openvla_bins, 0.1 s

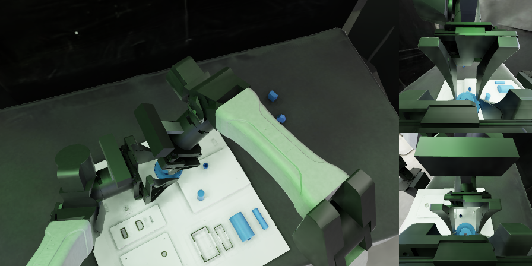R -65 60 694, -65 58 50, -44 -82 38, 45. L -71 76 717, 88 -32 36, 45 80 -39, 60. Camera 772, 1 -43 -90

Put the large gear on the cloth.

130 125 125 130 128 131 154 123 129 127 128 126 125 195
